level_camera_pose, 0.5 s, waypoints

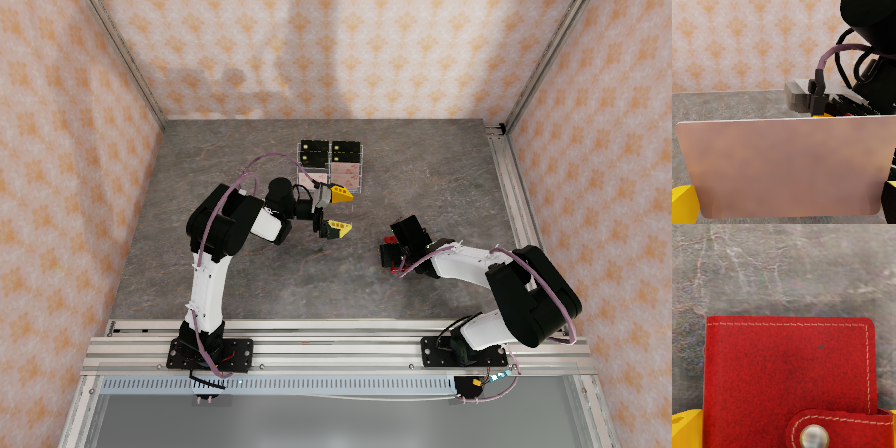R 180 925 426, -7 87 49, 99 0 13, 81. L 28 824 495, 100 0 -7, -7 -2 -100, 84. Camera 943, 0 87 49, 100 0 0
R545731357493587549599500513081 L507706374600500493493498400084

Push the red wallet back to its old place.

R545731356494588548599499513093 L507706374600500493493498400080
